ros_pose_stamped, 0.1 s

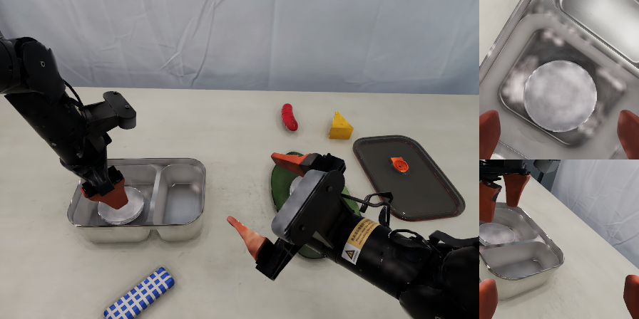R 266 -37 155, 68 70 -21, 72 -57 40, 96. L 338 202 86, 10 -16 -98, -80 -60 2, 91. Camera -7 -6 485, 71 -1 -70, 1 -100 2
right_pose: {position: {x: 0.2657, y: -0.0371, z: 0.1554}, orientation: {x: -0.637, y: -0.449, z: -0.615, w: 0.120}}
right_gripper: {position: 0.0963}
left_pose: {position: {x: 0.3381, y: 0.2021, z: 0.0862}, orientation: {x: 0.891, y: -0.444, z: 0.080, w: 0.049}}
left_gripper: {position: 0.0908}

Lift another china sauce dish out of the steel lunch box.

right_pose: {position: {x: 0.2659, y: -0.0370, z: 0.1554}, orientation: {x: -0.637, y: -0.448, z: -0.615, w: 0.120}}
left_pose: {position: {x: 0.3394, y: 0.1967, z: 0.0566}, orientation: {x: 0.893, y: -0.445, z: 0.051, w: 0.034}}
left_gripper: {position: 0.0907}
